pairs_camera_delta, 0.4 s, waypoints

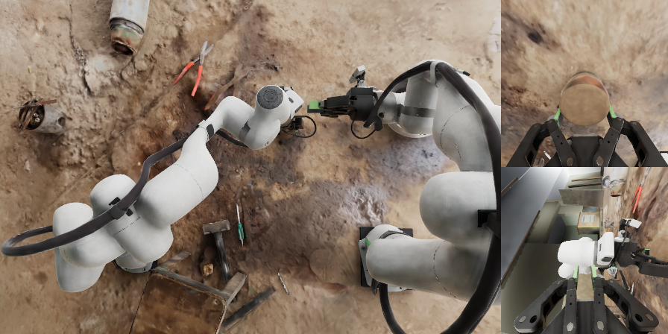R 179 -172 842, -100 -2 3, 3 11 99, 30. L 123 -139 1088, 21 12 97, 98 0 -21, 87. Camera 1122, -18 -11 -98

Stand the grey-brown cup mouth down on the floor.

R: position x=+0 y=+0 z=+0 rotation rx=+0.0 ry=+0.0 rz=+0.1 grip=+1 | L: position x=-3 y=-8 z=+11 rotation rx=+1.0 ry=-1.5 rz=+0.0 grip=-40
